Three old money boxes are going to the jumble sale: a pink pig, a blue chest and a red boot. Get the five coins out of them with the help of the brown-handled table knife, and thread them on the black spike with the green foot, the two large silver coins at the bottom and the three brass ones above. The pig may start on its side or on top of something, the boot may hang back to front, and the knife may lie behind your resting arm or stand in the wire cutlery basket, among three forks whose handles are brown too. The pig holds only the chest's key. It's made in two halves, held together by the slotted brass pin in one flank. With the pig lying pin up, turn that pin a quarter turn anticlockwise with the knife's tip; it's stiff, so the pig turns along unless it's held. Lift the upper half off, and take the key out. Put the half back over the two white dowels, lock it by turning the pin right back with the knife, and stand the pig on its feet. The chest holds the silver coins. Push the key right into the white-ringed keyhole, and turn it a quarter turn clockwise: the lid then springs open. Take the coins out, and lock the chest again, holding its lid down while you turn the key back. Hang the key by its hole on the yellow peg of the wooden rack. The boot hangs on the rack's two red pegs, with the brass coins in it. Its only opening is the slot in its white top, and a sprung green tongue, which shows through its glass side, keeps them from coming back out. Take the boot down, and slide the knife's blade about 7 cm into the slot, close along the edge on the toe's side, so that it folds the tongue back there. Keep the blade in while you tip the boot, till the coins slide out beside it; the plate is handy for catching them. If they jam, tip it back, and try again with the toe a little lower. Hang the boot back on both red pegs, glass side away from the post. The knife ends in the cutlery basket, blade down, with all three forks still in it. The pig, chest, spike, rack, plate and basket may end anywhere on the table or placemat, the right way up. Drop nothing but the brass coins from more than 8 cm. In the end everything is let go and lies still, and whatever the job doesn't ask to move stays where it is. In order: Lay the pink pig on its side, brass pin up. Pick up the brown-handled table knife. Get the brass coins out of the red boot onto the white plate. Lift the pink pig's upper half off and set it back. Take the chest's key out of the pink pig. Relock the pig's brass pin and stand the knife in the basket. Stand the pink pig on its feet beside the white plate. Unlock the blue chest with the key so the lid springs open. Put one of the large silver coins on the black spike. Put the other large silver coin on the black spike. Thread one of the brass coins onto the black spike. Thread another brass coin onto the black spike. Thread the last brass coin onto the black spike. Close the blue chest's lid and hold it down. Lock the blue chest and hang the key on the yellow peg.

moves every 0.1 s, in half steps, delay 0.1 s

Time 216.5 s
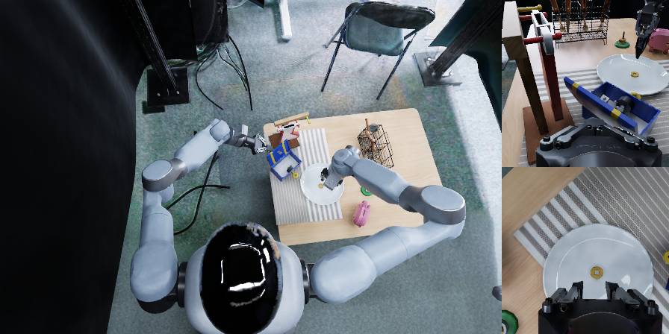C572 R582833339501600501418500557032e624701282 L529827376581558495494500400000e423743312

R494514502498498501500
R493514499
R493514499498496501500
R496512500
R498506501
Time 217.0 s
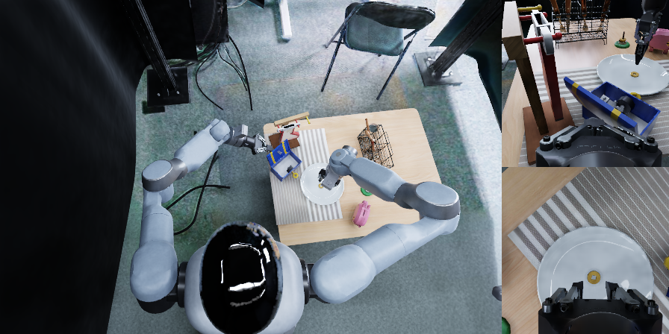C572 R581837339500600500417500555032e622702284 L529827376581558495494500400000e423743312

hold
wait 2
R500518500
R501532502
R504534500
R505520502
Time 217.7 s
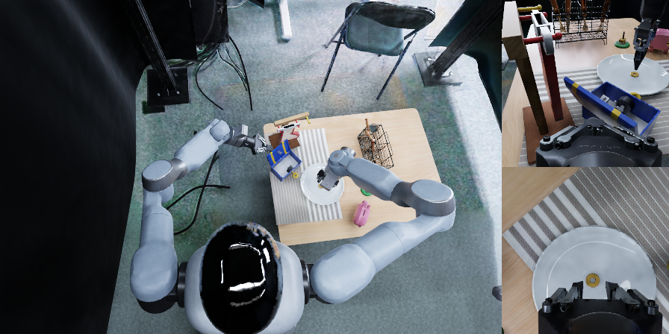C572 R580842339500600500416500555032e621704287 L529827376581558495494500400000e423743312

R503516501
R501516502
R502516499
R503516501
R503514501
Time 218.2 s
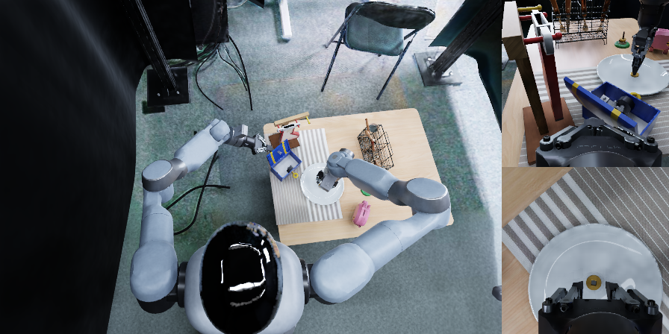C572 R581845339500600500416500555032e619706288 L529827376581558495494500400000e423743312

R503512501
R503512501
R500508500500500500477
R500502500500500500477
R501500497500500500483
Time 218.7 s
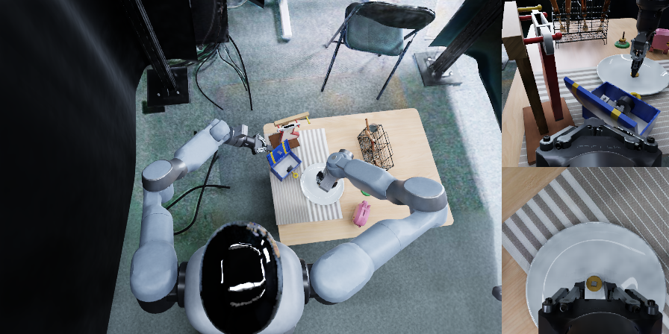C572 R581847339500600500416500555025e619707289 L529827376581558495494500400000e423743312

R501498497500500500487
R501500497500500500487
R502500499500502500487
R500500500
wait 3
R489468494
R478438487
R503438490
R536454488
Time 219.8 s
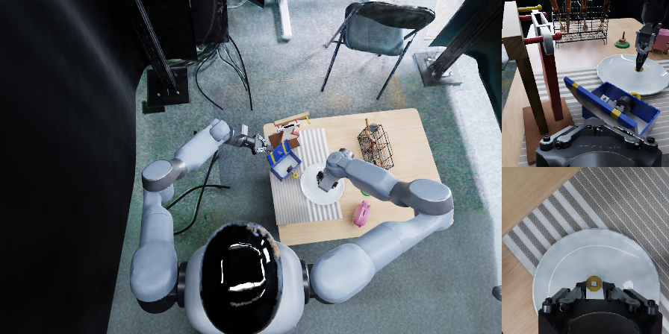C572 R580840338500600499417501555023e621704286 L529827376581558495494500400000e423743312

R559468485
R559474491
R565476495
R575478498
R550486501
